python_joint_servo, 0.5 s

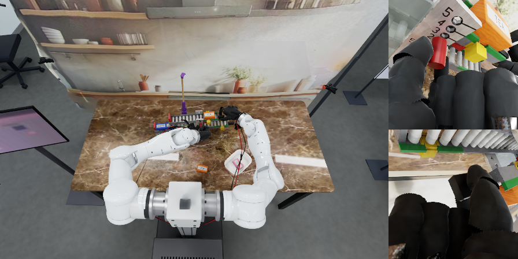R joints -55 -57 61 -62 -27 -31 17, 598 -178 187, -6 88 -47, -100 -7 0, 10, tips 17 -133 202, 20 -152 185, -24 -127 100, -12 -128 91, 9 -120 81. L joints 35 -68 -10 -88 138 -34 2, 533 -58 160, 85 21 -49, 9 -96 -26, 15, tips -17 130 201, -10 147 189, -28 125 101, -16 123 93, 2 118 87. Camera -164 -33 1264, 53 1 -85, 3 -100 0
right.servo_j([-0.953, -0.988, 1.070, -1.089, -0.479, -0.536, 0.295])
right.gripper.move(0.010)
right.move_thumb(0.017, -0.133, 0.202)
right.move_index(0.020, -0.152, 0.185)
right.move_middle(-0.024, -0.127, 0.100)
right.move_ring(-0.012, -0.128, 0.091)
right.move_little(0.009, -0.120, 0.081)
left.servo_j([0.618, -1.191, -0.181, -1.532, 2.412, -0.599, 0.036])
left.gripper.move(0.015)
left.move_thumb(-0.017, 0.130, 0.201)
left.move_index(-0.010, 0.147, 0.189)
left.move_middle(-0.028, 0.125, 0.101)
left.move_ring(-0.016, 0.123, 0.093)
left.move_little(0.002, 0.118, 0.087)

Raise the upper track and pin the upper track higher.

right.servo_j([-0.953, -0.981, 1.072, -1.110, -0.477, -0.524, 0.309])
right.gripper.move(0.000)
right.move_index(0.020, -0.152, 0.184)
left.servo_j([0.660, -1.163, -0.182, -1.639, 2.404, -0.641, -0.038])
left.gripper.move(0.000)
left.move_little(0.002, 0.118, 0.086)
